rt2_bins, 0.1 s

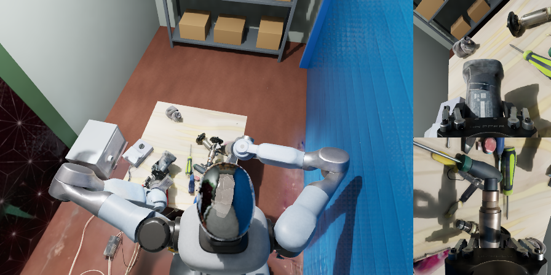R 518 35 110, 45 46 -76, 13 81 57, 35. L 426 308 97, 85 10 -51, -31 -68 -66, 63. Camera -171 25 1275, 55 4 -83, 3 -100 -2

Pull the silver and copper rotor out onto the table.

0 123 119 126 121 130 132 255 128 128 128 128 128 128 199
